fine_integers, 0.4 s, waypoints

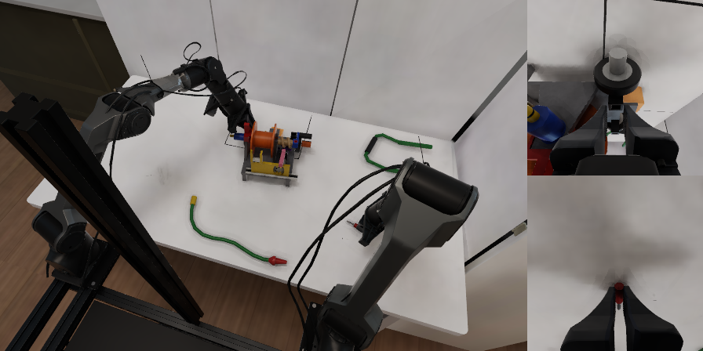R 282 -340 18, 6 25 -97, -96 28 1, 10. L 484 39 87, 7 -50 -86, 99 13 1, 18. Camera -159 -195 799, 55 16 -82, 29 -96 0
28198,-33991,1759,-17590,23434,2425,974,48406,3899,8664,17821,20286,-4740,1790

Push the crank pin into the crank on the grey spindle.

28239,-33876,1903,-17640,23474,2471,0,48395,3784,8226,17864,20317,-4710,0
